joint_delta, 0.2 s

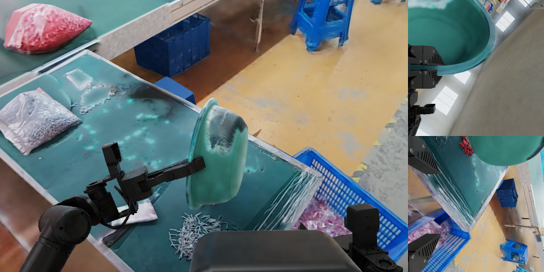R joints 33 -25 -18 -160 -57 64 -28, 365 -227 113, 79 14 -60, 16 -99 -2, 108. L joints -9 42 -9 -109 81 35 -42, 438 73 261, 27 -95 18, -77 -10 63, 6. Camera -26 47 862, 67 2 -74, 0 -100 -2

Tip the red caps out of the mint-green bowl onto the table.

L446553500515465534495494
